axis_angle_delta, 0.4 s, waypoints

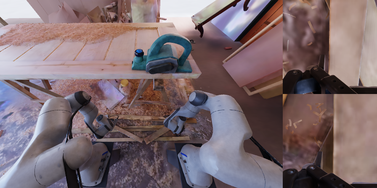R 275 -364 52, -3 1 -100, 87 49 -2, 88. L 255 408 48, -6 -5 -100, -92 38 4, 76. Camera 67 14 1158, 53 2 -85, 2 -100 -1

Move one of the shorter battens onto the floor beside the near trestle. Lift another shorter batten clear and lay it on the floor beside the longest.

right position: 0.6 -0.3 -1.3; rotation: -0.46 -0.88 -0.09 2.2; gripper: 4.4
left position: 0.5 -0.3 -1.0; rotation: 0.11 -0.96 -0.26 2.6; gripper: 3.2
